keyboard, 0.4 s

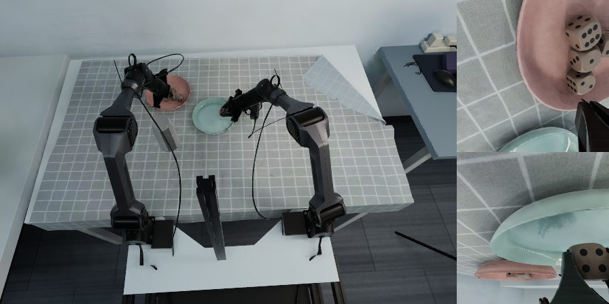R -32 890 641, -70 71 11, -14 2 -99, 26. L -256 851 696, 25 92 32, 21 -37 90, 1. Camera 937, -2 89 46, 100 2 0

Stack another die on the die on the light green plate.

R> d1 w1 x26 L> a10 f4 s1 i1 e4 j5 x1
